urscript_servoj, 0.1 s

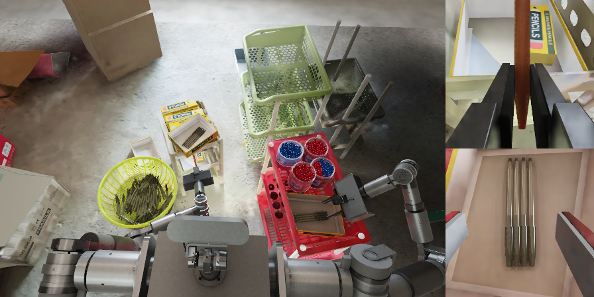R joints 140 -25 -109 -102 113 112 -58, 292 -424 669, -8 53 -84, 99 14 -1, 52. L joints -101 -102 149 -61 56 67 -97, 604 144 375, 82 18 -54, 27 -96 8, 8. Camera -109 -34 1700, 54 3 -84, 4 -100 0
servoj([2.4456, -0.4297, -1.9084, -1.7734, 1.9731, 1.9578, -1.0206]) # right
rq_move(89) # right
servoj([-1.7618, -1.7717, 2.5953, -1.0685, 0.9776, 1.1765, -1.6912]) # left
rq_move(230) # left

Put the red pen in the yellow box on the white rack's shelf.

servoj([2.4505, -0.4312, -1.9093, -1.7691, 1.9693, 1.9603, -1.0264]) # right
servoj([-1.8708, -1.7773, 2.6119, -0.9497, 0.8118, 1.1227, -1.6836]) # left
rq_move(239) # left
